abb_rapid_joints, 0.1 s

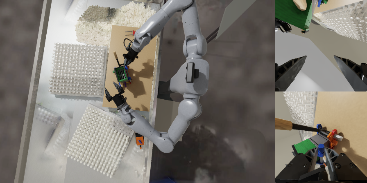R joints 45 -34 -60 -115 -148 6 -15, 454 -90 188, 43 64 -63, -65 -26 -71, 16. L joints 41 -27 -33 -99 83 -3 22, 541 98 296, 60 -79 9, 74 52 -42, 81. Camera 334 175 1167, 1 -7 -100, -99 -10 0
T_ROB_R: MoveAbsJ [45.1,-34.3,-59.8,-115.4,-147.8,6.1,-15.2], vmax, fine, tool0;
T_ROB_R: g_MoveTo 15.6;
T_ROB_L: MoveAbsJ [40.9,-27.2,-32.9,-99.1,83.0,-3.1,22.4], vmax, fine, tool0;
T_ROB_L: g_MoveTo 81.0;

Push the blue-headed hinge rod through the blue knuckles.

T_ROB_R: g_MoveTo 0.0;
T_ROB_L: MoveAbsJ [30.7,-27.4,-23.4,-98.5,76.7,-7.3,14.8], vmax, fine, tool0;
T_ROB_L: g_MoveTo 81.8;
